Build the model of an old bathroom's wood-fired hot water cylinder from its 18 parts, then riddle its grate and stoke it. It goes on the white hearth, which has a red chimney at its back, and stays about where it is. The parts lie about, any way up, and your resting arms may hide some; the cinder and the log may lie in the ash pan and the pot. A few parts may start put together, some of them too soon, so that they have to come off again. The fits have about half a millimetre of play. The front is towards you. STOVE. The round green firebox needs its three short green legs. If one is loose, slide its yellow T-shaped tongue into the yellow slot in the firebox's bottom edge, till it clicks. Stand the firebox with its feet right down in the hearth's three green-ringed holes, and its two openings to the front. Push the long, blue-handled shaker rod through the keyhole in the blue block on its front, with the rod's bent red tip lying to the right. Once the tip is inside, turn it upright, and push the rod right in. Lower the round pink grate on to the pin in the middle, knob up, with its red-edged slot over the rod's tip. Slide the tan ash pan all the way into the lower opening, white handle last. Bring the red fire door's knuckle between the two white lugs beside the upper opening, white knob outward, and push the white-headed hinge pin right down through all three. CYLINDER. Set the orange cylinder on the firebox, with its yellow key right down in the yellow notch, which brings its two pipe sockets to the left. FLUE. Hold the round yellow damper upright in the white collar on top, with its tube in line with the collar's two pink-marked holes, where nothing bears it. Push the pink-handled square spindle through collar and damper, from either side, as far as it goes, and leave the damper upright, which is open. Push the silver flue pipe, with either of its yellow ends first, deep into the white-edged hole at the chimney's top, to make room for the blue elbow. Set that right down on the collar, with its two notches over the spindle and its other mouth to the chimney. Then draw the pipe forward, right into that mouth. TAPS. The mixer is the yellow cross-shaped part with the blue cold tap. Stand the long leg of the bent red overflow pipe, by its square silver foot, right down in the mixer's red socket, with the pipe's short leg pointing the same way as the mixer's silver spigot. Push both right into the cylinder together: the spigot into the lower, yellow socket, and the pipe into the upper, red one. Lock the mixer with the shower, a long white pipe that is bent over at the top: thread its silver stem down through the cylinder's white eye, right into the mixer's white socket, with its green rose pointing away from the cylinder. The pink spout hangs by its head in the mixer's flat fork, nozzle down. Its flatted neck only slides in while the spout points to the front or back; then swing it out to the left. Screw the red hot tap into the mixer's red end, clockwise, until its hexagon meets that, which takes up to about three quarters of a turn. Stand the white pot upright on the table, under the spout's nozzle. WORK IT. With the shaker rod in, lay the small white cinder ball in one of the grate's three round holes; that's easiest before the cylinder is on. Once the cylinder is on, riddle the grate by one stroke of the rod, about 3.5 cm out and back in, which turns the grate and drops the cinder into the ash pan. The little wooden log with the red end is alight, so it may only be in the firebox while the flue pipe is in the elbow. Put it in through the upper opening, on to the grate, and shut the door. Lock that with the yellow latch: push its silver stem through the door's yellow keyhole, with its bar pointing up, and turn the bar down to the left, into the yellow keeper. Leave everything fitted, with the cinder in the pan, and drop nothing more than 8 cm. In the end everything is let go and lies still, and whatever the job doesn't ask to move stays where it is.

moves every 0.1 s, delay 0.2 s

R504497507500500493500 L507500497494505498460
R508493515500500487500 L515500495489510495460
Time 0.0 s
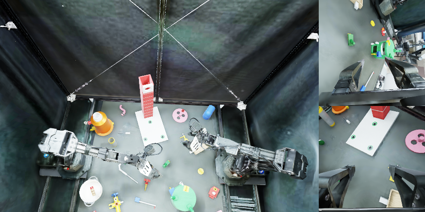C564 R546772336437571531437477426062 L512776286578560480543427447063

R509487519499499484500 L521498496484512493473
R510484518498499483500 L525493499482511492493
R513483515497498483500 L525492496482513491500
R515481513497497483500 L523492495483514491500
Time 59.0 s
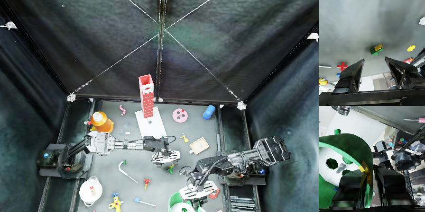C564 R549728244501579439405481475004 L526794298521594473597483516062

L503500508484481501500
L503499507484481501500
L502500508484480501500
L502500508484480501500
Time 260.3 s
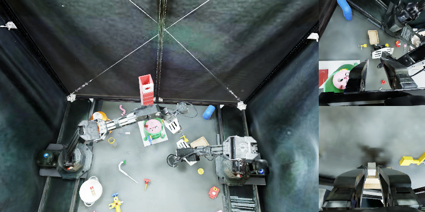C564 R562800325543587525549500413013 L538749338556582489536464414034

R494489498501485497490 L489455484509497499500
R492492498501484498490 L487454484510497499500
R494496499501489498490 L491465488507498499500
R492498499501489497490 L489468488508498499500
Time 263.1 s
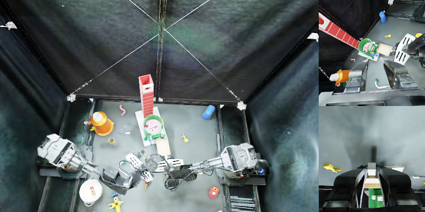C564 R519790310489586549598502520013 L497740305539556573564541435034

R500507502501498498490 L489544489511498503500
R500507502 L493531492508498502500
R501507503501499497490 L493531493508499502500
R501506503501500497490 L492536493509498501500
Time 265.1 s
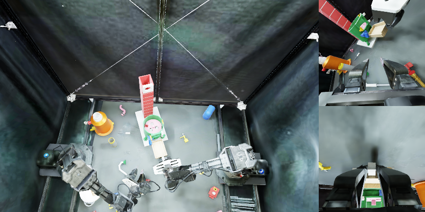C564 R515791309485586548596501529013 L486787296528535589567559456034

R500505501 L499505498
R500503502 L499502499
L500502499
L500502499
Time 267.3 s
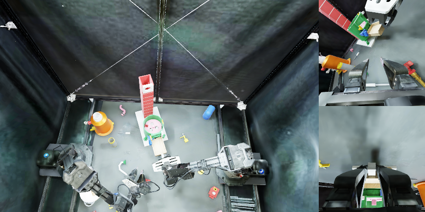C564 R515791314486586550596499529013 L486789295528534590567560456034

R495499513
R496499509
R496498509
R495498509
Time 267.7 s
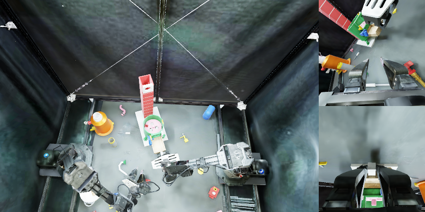C564 R514792317486585550596499529013 L486789295528534590567560457034

R496498510
R498498506
R500498502
R500498501
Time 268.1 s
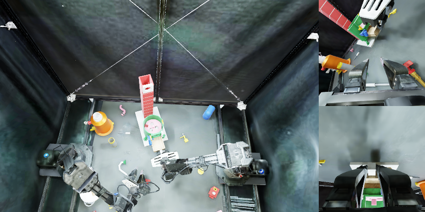C564 R513792320486586550596499529013 L486789295528533590567560457034

R499498500
R499498500
R500498501
R499498500
R499498500
R500498501
R499498500
R500498501
R499497501
R499498500
R500498501
R500498501
R497499507500500500509
R494500513
R493501517
R493501518
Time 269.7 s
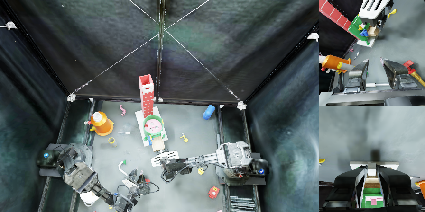C564 R512792321486586550596499529014 L485789295528533590567560457034

R493499518
R493499518
R493498517
R494498515
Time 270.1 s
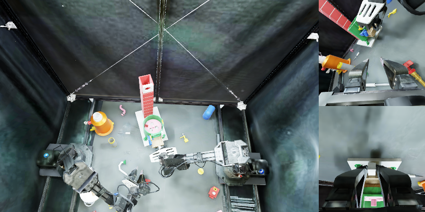C564 R511793326486586550596499529014 L485789295528533590567560457034

R495499512
R496498510
R496498509
R496498510
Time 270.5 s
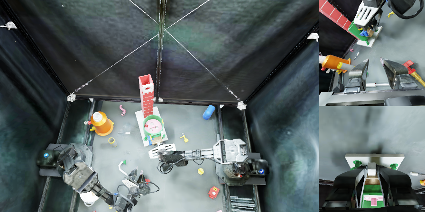C564 R509793331486586550596499529014 L485789295528533590567560457034

R496498510
R498498507
R499497503
R499497501
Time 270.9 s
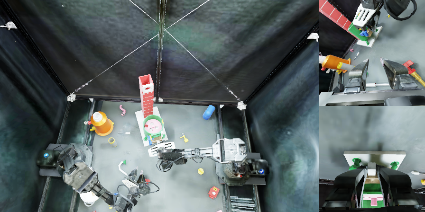C564 R509793333486586550596499529014 L485789295528533590567560457034

R500497501
R499497501
R499498501
R499497501
R499497501
R499497501
R499497501
R499497501
R499497501
R499497501
R499497501
R500497501
R499497501
R499497501
R499498501
R499498501500501501514
R500498502500501501508
R499498501
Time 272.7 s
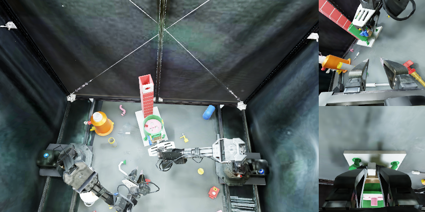C564 R508793334486586550596499529016 L485789295528533590567560457034

R499498501
R499498501
R499498500
R499498501
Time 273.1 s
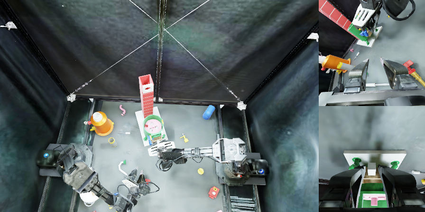C564 R508793334486586550596499529022 L485789295528533590567560457034

R498499505
R497499507500500499500
R497501510
R497503510
R497503509
R498503509
R499503507
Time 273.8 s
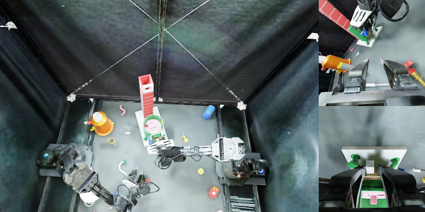C564 R507792337486586550596499529022 L485789295528533590567560457034

R499503507
R499503508
R499503509
R500503508
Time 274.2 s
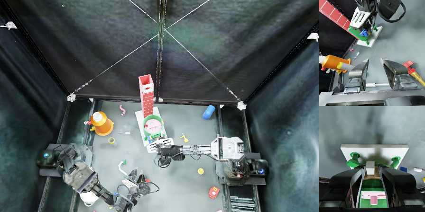C564 R507792338486586549596498529022 L485789295528533590567560457034

R502502507
R502501507
R502501507
R502501507
R502502507
R502501507
R502501507
R502501507
R502501507
R502501507
R501501507
R502502507
R502502507
R502501506
R501501506
R502501507
R502501506
R502501506
R501501506
R502501506
R504492495 L499498499498499502500
R506483482 L497498498495498504500
R505481480499500500500 L499497498494499504500
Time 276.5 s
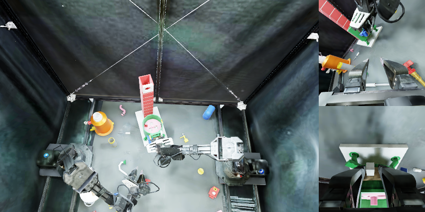C564 R506792338486586549595499530022 L485789295528533590567560457034

R503474472499500502512 L500494497492499504500
R502469465498500503512 L500493497491498504500
R501472466498499503507 L501492498492498502500
R509477465497503502500 L501493497491498503500
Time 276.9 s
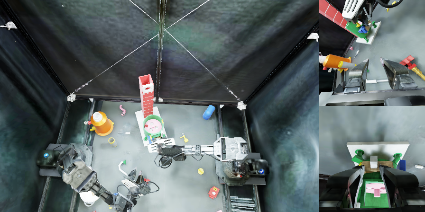C564 R509788337489586550596497526027 L484790294525538589563563455034

R519480464496507501500 L501493495489498505500
R526481460495509500500 L500493494487499507500
R520488467497506500500 L501493496491499504500
R522493467497505500500 L502494495490499504500
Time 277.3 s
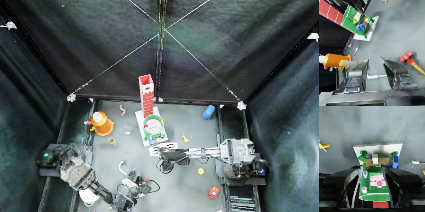C564 R513778328491587548598500518033 L482790293520549585558564449034

R528496465496507499500 L501495493488500505500
R533495461496508499500 L502494491487500506500
R525498468497504499500 L503493494490499503500
R526501468497503499500 L503494492490500503500
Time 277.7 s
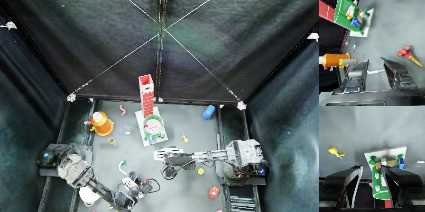C564 R521775320496589545600501507033 L480790290515560579551563442034

R531503467497505499500 L503493490488501504500
R535502463496506500500 L504493489486502505500
R527503470497503499500 L505493492489501502500
R528505471497503499500 L506494491489501502500
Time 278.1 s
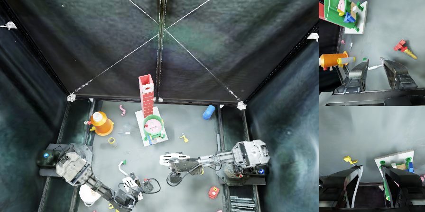C564 R529774312499590543600502498033 L479790287511569572545561435034

R531508469497505499500 L506494488488502503500
R536509464497506498500 L506493487486503503500
R528507471498503498500 L506492491489502501500
R529508472498502498500 L507492490489502501500
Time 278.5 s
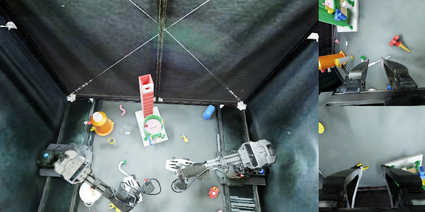C564 R538775304502592540599503489033 L479790284507577563538556427034

R533509471497504499500 L508492487488503502500
R537511466497505499500 L509492485486504503500
R529509473498503498500 L508492489489502501500
R529510474498502498500 L509491489489503500500
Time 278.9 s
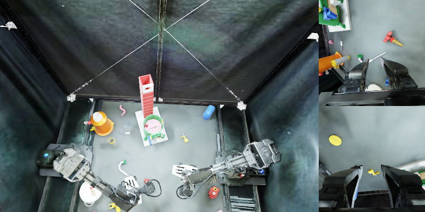C564 R547777296504593537598503481033 L478790280504584554531550419034

R533512472497504499500 L510491485487504500500
R538514469497505499500 L511490483485505500500
R529510475498502499500 L510490488489503499500
R530511476498502498500 L512489488489503499500
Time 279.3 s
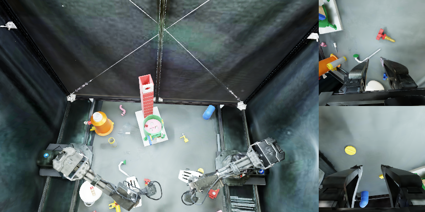C564 R554779290506594535597503474033 L479790276503589545525543413034

R533513474498504498500 L512489484487505499500
R538515470498505498500 L513489482485506499500
R530512477498502498500 L512489487489503498500
R531513477498502498500 L513488487489503498500
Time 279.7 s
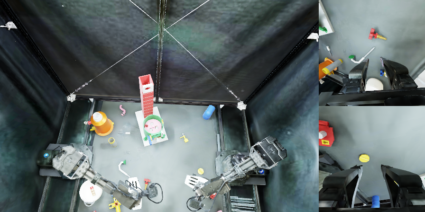C564 R564782281509595531594503466033 L480790270501595532517531407034

R534514476498504498500 L513488484487505498500
R539517471498505498500 L515487483485506498500
R531513478498502498500 L513488487489504498500
R531514480498503498500 L514486487489504497500
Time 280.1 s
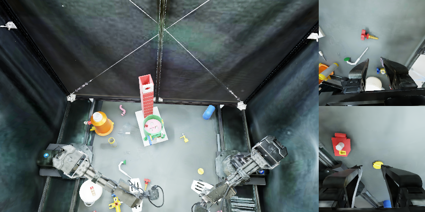C564 R572786274511596527591502459033 L481789265500598520511520403034

R534516479499505498500 L515486484487506496500
R539518474499505498500 L517486482486507496500
R532515481500502497500 L516486488489504496500
R520509490 L518487483486505496500
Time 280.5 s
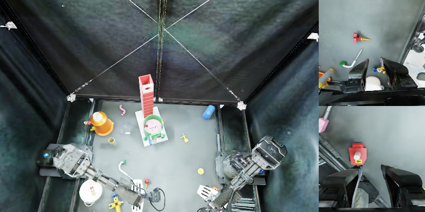C564 R581790266512596523587501452033 L483788260500600508503508400034

R511504497500499499500 L521488477483508496500
R509503499 L526487474480510494500
R509503499 L527486473479510493500
R509504500 L530484474479509492500
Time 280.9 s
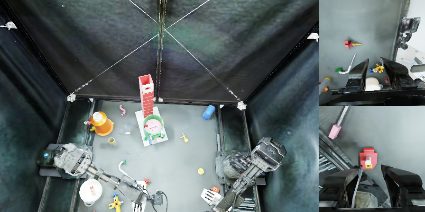C564 R584792262513597522586500450033 L486785254501600493493493400034

R509504500 L531483474479509491500
R509504500 L534481476479509489500
R509503500501498498500 L536479478479508488500
R509503500501498498500 L538479481480507487500
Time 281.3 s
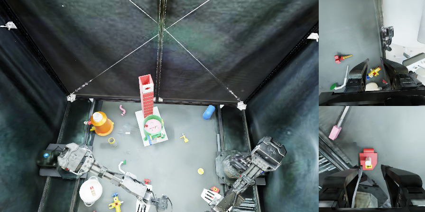C564 R584792262512597521586500450033 L493782244504595469478471407034

R510503500 L539478482480506486500
R509503500502498498500 L541478485480505484500
R509503500502498498500 L543476487481504483500
R509504500 L545477492482502482500
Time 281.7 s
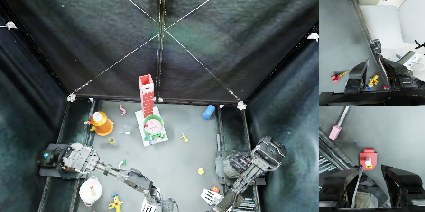C564 R584792262513597521586500450033 L503777237510585448464455419034

R509503499 L547476495482501481500
R509503499 L550478501483499480500
R508503499 L551479506484498479500
R508503499 L552480513485495479500
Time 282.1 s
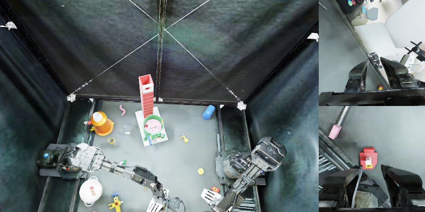C564 R585792262513597522586500450033 L515773233521570432450448431034

R508503499 L550482516487494480500
R509504499 L540483516490493484500
R508503499 L537486519492492485500
R509503499 L538489522493492484500
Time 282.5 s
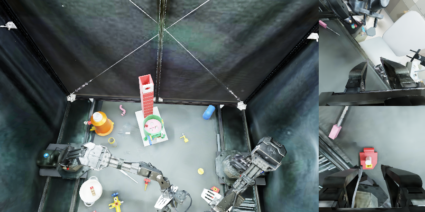C564 R585792262513597522586500450033 L529771236535553423440449438034

R508503499 L537490525494491485500
R509503499 L536495530495489487500
R508503499 L535497534496488487500
R508503499 L534502537497488488500
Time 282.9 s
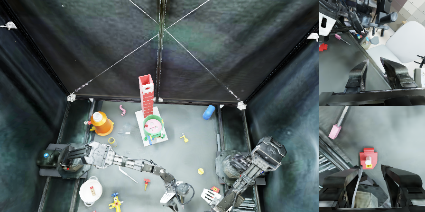C564 R585792262513597522586500450033 L538771240546543422437453437034

R508503499 L524499528497491492500
R508503499 L521502529498490493500
R509504500 L521504532500489492500
R509503499 L523509539501487492500
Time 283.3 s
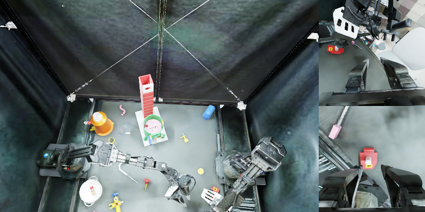C564 R585792262513597522586500450033 L548774250559534427440459432034

R507503499 L518505532500490495500
R507503500 L515507534500490496500
R506503500 L513510537502489496500
R507503500 L514514541503487496500
